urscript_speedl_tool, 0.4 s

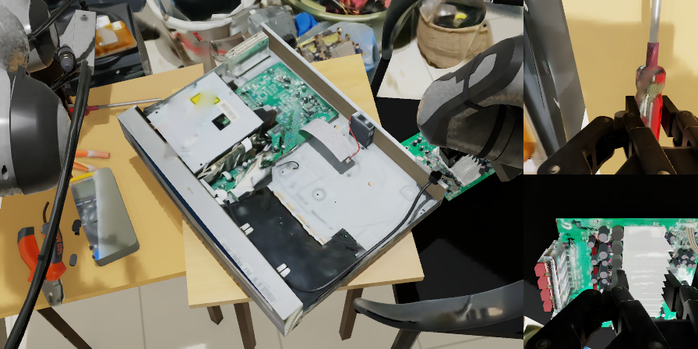R 310 967 612, -10 99 14, -85 -1 -52, 38. L -412 953 725, 2 100 -3, 11 -3 -99, 27. Camera 884, -4 86 52, 100 4 0

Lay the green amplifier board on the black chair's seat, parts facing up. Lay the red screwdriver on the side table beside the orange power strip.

speedl(in_tool([-0.001, -0.001, -0.001, 0.02, 0.00, -0.01]), a=5) # right
rq_move(83) # right
speedl(in_tool([0.000, 0.000, -0.002, 0.01, 0.00, -0.01]), a=5) # left
rq_move(98) # left
